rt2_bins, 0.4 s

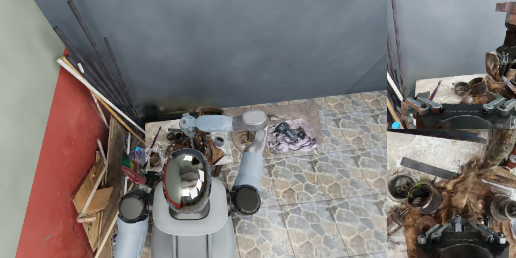R 471 0 97, 18 -3 -98, 21 -98 7, 11. L 292 206 160, 95 -15 -28, -15 -99 2, 103. Camera -121 -19 1339, 47 0 -88, -1 -100 -1

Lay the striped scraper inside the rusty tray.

0 128 127 133 128 128 128 255 128 128 128 128 128 128 0
